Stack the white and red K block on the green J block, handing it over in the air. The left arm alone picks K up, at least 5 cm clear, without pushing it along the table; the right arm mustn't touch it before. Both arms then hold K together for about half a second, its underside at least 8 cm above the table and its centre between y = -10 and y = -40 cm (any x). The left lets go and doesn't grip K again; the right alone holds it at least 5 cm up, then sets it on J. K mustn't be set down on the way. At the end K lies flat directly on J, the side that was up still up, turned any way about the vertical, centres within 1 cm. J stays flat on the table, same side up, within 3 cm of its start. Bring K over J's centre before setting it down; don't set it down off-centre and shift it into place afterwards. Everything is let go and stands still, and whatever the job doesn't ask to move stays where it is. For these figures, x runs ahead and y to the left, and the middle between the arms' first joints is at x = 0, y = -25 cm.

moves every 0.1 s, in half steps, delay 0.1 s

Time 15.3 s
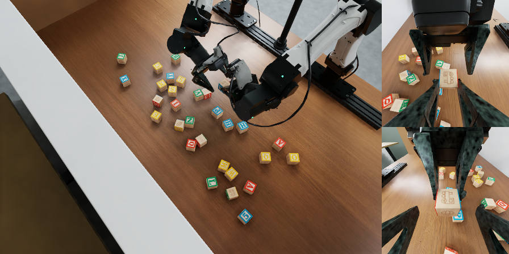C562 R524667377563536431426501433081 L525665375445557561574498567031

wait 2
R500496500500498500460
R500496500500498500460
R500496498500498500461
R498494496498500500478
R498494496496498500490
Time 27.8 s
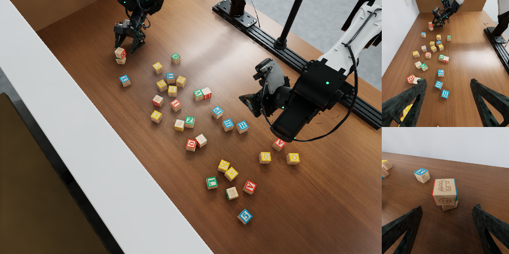C562 R427687441461539416410504543074 L540647358446557562575498567080

R540412563499494506500
R536426547497494506500
R533438533497492506500
R530466517498492502500
R525482506498494502500
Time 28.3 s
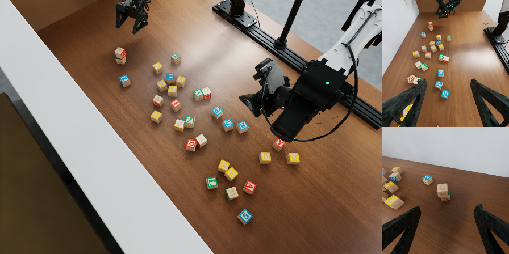C562 R430674451461538416410503543076 L540647358446557562575498567080

R520490500498494502500
R518492500
R518490500
R516490501
R514490501
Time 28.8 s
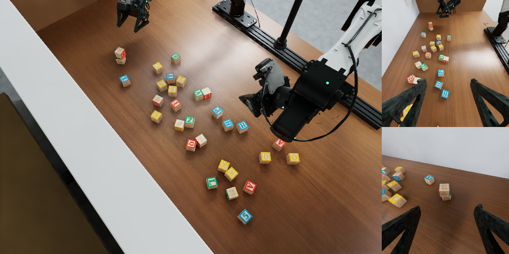C562 R431674451462537415409502542076 L540647358446557562575498567080

R508494501
R506498501
hold
hold
hold
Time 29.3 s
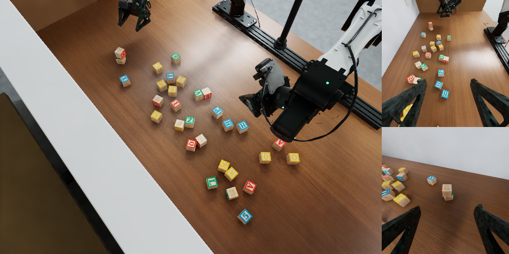C562 R433673451463537415409502541076 L540647358446557562575498567080

hold
hold
hold
hold
hold
